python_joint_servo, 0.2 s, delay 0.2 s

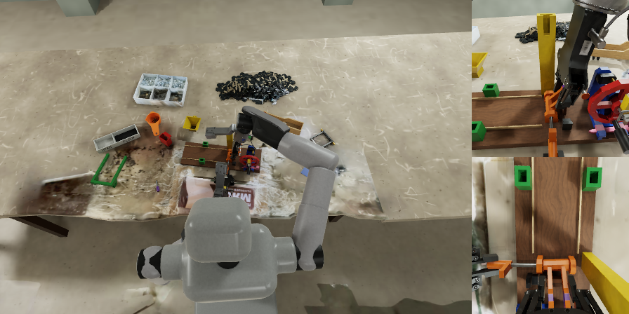R joints 101 22 -105 -73 45 54 59, 495 -29 57, 4 19 -98, 98 -17 1, 31. L joints -1 10 47 -127 -38 50 60, 403 6 30, 84 -16 -51, -19 -98 0, 12. Camera -122 -22 1145, 48 -1 -88, -5 -100 -1
right.servo_j([1.757, 0.377, -1.831, -1.269, 0.786, 0.934, 1.029])
right.gripper.move(0.031)
left.servo_j([-0.009, 0.172, 0.828, -2.221, -0.670, 0.871, 1.042])
left.gripper.move(0.012)

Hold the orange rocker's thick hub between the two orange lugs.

right.gripper.move(0.030)
left.servo_j([-0.025, 0.160, 0.820, -2.202, -0.676, 0.876, 1.037])
left.gripper.move(0.000)
